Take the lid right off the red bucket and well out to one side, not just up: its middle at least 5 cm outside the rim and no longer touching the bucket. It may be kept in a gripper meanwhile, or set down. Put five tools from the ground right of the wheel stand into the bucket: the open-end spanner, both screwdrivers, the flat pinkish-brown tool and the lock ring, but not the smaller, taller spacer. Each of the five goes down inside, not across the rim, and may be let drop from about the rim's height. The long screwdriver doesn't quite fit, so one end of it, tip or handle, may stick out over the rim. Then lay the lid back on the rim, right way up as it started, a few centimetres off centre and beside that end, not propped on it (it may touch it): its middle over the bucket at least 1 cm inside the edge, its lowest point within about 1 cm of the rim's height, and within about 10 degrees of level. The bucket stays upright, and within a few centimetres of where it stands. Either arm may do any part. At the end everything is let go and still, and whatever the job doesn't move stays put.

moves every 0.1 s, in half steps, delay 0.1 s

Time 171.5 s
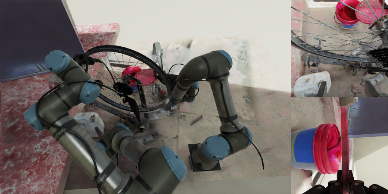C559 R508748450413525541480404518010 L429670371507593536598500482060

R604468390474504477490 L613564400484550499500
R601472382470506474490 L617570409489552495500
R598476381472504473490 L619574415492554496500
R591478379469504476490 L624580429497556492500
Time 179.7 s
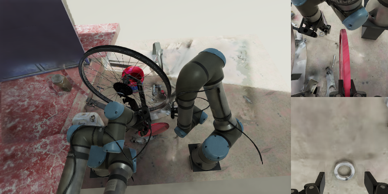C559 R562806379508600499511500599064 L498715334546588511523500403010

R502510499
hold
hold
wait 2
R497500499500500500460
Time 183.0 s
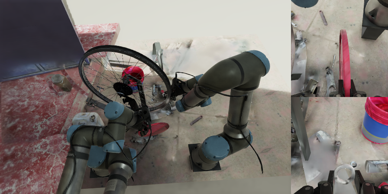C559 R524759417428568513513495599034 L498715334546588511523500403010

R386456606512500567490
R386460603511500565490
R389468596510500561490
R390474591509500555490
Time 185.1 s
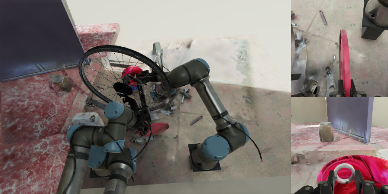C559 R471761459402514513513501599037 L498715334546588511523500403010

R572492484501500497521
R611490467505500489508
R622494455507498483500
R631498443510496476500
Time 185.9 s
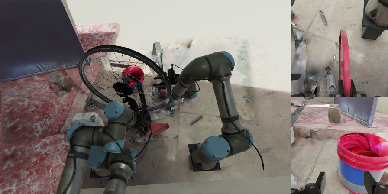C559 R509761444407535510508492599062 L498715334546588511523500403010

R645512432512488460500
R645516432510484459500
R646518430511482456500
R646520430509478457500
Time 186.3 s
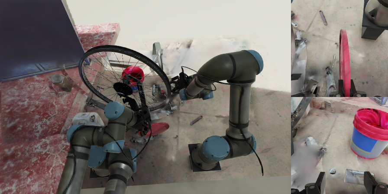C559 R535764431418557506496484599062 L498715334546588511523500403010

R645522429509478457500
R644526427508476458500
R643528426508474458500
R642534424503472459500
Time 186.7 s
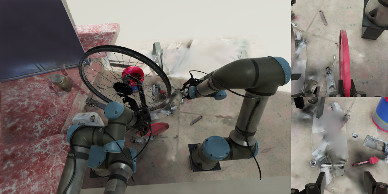C559 R562768418436577499477482596062 L498715334546588511523500403010

R639538423503470459500
R633550418499468460500
R629558416500468461500
R602578415496470466500
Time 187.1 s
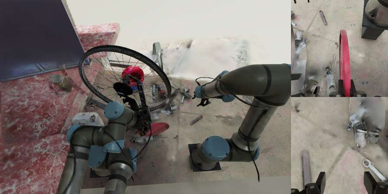C559 R584774406456589491458488590062 L498715334546588511523500403010

R576592416497472471500
R527588437496482483500
R498572458499492491500
R486538483
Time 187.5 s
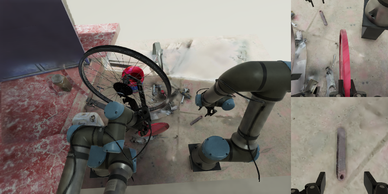C559 R599789391476596483442500581062 L498715334546588511523500403010

R492516491
hold
hold
R484520487
R466540472500502500500
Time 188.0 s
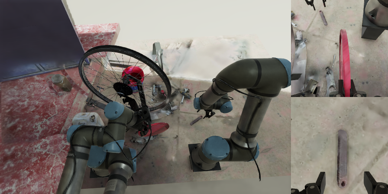C559 R597794389477596483442500581062 L498715334546588511523500403010

R459556465
R464556469
R478550482498502501500
R488542489
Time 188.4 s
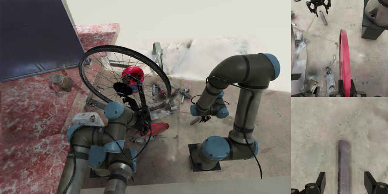C559 R591803384476596484443500582062 L498715334546588511523500403010

R496522498
R499510498
hold
hold
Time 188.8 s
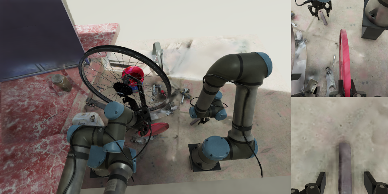C559 R590807383476596483443500582062 L498715334546588511523500403010

R499500498500500500460
R497500499500500500460
R499500498500500500460
R500500500500500500460
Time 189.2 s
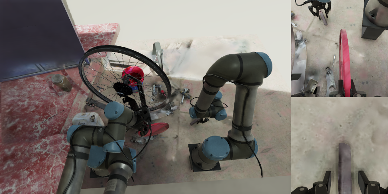C559 R590807383476596483443500582037 L498715334546588511523500403010

R500500500500500500471
R500500500500500500478
R503472501500500500479
R505444504500500500479
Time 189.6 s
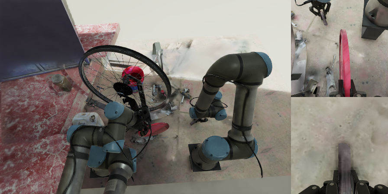C559 R590807383476596483443500582021 L498715334546588511523500403010

R506428505
R505436504
R504464499
R503484501
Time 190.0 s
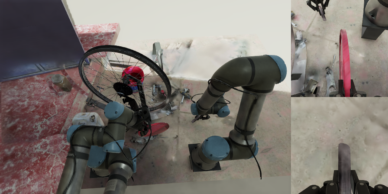C559 R590796384476596483443500582021 L498715334546588511523500403010

hold
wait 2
R490468507501502502490
R480436514502504506490
R446404538506510520490
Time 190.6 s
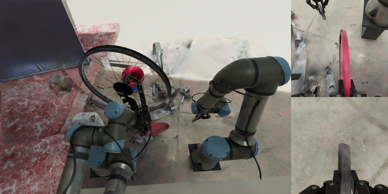C559 R591794384476596483443500582021 L498715334546588511523500403010

R423396553509516528490
R400400569511520536490
R392408572510522539490
R385422577509522545490
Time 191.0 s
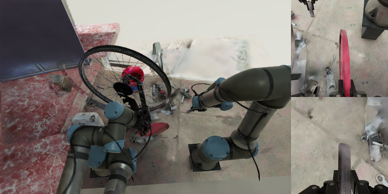C559 R576774394457590492454486587021 L498715334546588511523500403010

R382426579509522548490
R379434581507520549490
R377438582505518550490
R377442582505516550490
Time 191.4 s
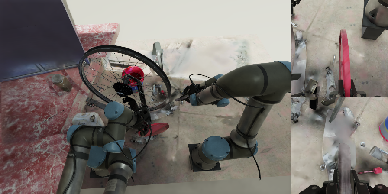C559 R554760409432573504473469591021 L498715334546588511523500403010

R377446582504516551490
R377450582504514551490
R375452584502514552490
R375456584502512552490
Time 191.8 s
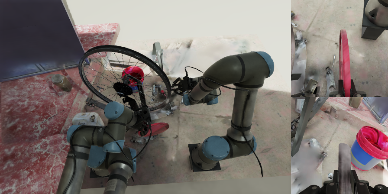C559 R535751423415551513491462592021 L498715334546588511523500403010

R377458582499510552490
R379464581498508550490
R377466582498508550490
R375474584497508548490
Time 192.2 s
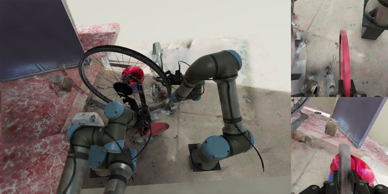C559 R509742441404517521513462591021 L498715334546588511523500403010

R374478585496506547490
R378492580493506539490
R381502577491506536490
R397532569482506520490
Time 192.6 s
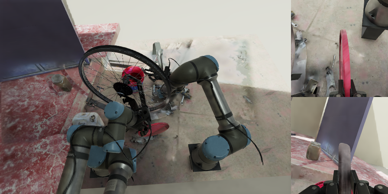C559 R487738456404490525527470591021 L498715334546588511523500403010

R411556561476506507490
R447580539469504490490
R473586524469504483490
R494576512473504482490
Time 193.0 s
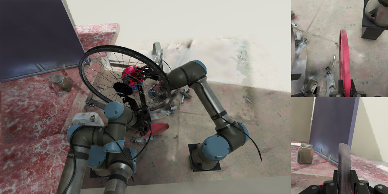C559 R473748466405491530531485594021 L498715334546588511523500403010

R497562509480504485490
R496532505490502492490
R498516501
R499502498
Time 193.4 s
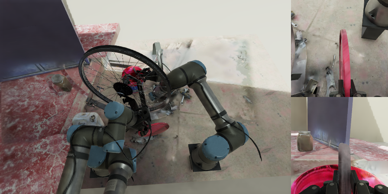C559 R472758468405503532532493594021 L498715334546588511523500403010

R499504498
R499504498
R499504498
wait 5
R502500499500500500529
R503500498500500500529
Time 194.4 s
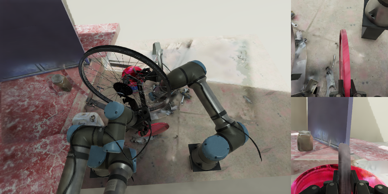C559 R472758468405503532532493594021 L498715334546588511523500403010

R534500486503500498529
R562498474505500494521
R595498454525496476508
R603500441543494456500
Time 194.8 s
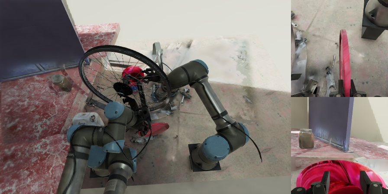C559 R479759464405505532532489594050 L498715334546588511523500403010

R601506442558486440500
R591506452561480434500
R582510468563470430500
R581510473564464427500
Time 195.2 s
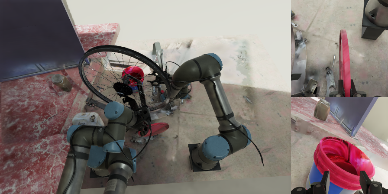C559 R496760455409529529511449585050 L498715334546588511523500403010

R579514484561452426500
R578516490560444425500
R574520498554434426500
R572524499550428429500
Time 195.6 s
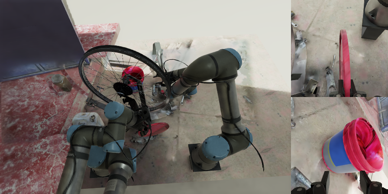C559 R510764452423561519458428555050 L498715334546588511523500403010

R567530505540420431500
R565534506535416435500
R557546509524408437500
R556556507517406440500
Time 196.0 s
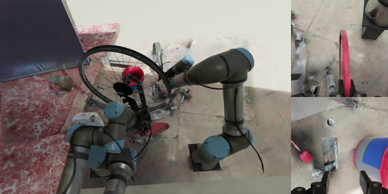C559 R521769452446584507417445511050 L498715334546588511523500403010

R542576500506416449500
R533594492502430460500
R516588484499460477500
R506572481500482490500
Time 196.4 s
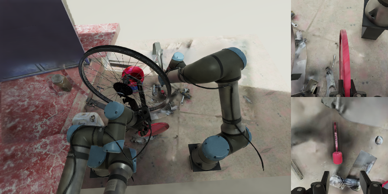C559 R530782452477597492412476460050 L498715334546588511523500403010

R500538486
R500516493
hold
hold
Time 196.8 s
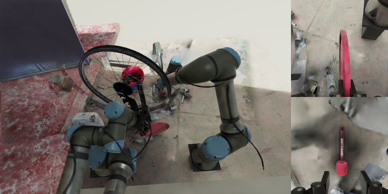C559 R531791450482598491414480453050 L498715334546588511523500403010

R503522486498502501484
R505546472498502501484
R505566465500502500484
R503566469
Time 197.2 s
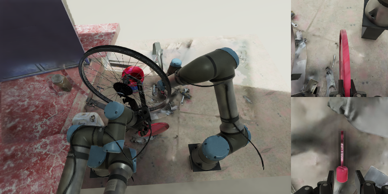C559 R531795448481598490414479454036 L498715334546588511523500403010

R501556480
R499546488
R499524496
R499510498
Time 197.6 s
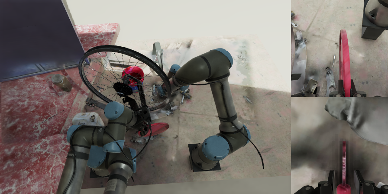C559 R531806444482598491414479454034 L498715334546588511523500403010

hold
hold
R502500499500502500466
R502500499500502500466
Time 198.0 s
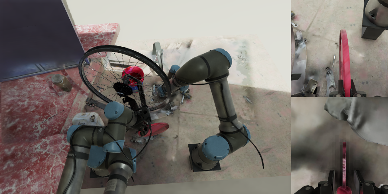C559 R531806444482598491414479454034 L498715334546588511523500403010

R502500499500500500466
R501500502500500500483
R501472502500500500495
R502444503500500500495
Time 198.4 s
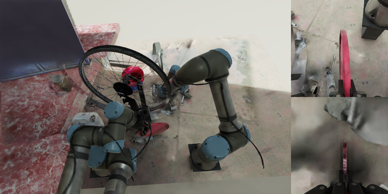C559 R531806444482598491413479454005 L498715334546588511523500403010

R504428502500500500495
R507434503
R506460501
R506482501
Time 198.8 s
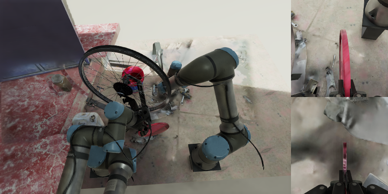C559 R531795444482598491413479455005 L498715334546588511523500403010

hold
hold
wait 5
R494468502499506506495
R491438504500514510495
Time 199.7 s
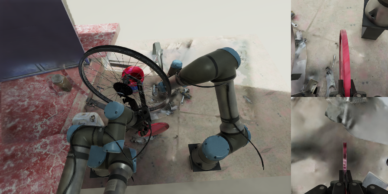C559 R532794444481598491413479455005 L498715334546588511523500403010

R475402510498538526495
R462390512499556537495
R441388516494574551495
R431396516490578556495
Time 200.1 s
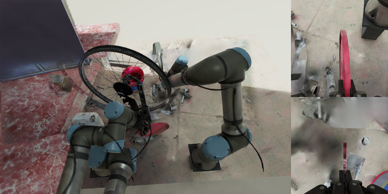C559 R528779446467594495410467473005 L498715334546588511523500403010

R425414518482576561495
R425422518477572565495
R422434520467564569495
R419438520461560573495
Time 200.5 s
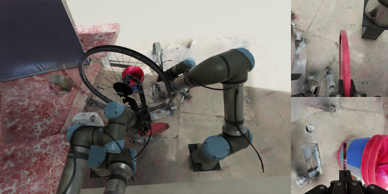C559 R515762449436576511426435518005 L498715334546588511523500403010

R417444524452550579495
R413448526449544584495
R413458526445530582495
R415464525444522580495
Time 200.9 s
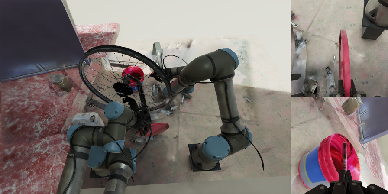C559 R498749454410536522484422561005 L498715334546588511523500403010

R414476527440514575495
R413486529438508572495
R412516531429504556495
R417540531425502542495
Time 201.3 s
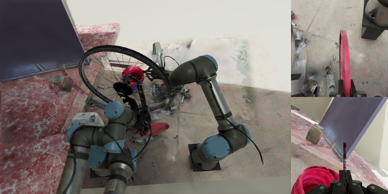C559 R482745460403500524521452585005 L498715334546588511523500403010

R447564525437504512495
R474572515454504493495
R496568508469502480495
R496552505475502485495
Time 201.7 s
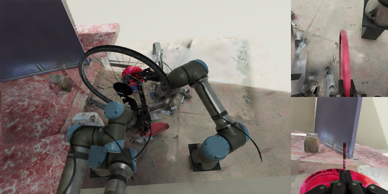C559 R474754464404500527527486595005 L498715334546588511523500403010

R497526502489502491495
R497510499
hold
hold
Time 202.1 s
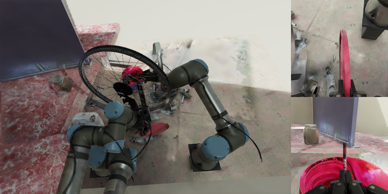C559 R474761465404510528527494596005 L498715334546588511523500403010

hold
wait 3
R501500502500500500540
R503500501500500500540
R535498488499500498540
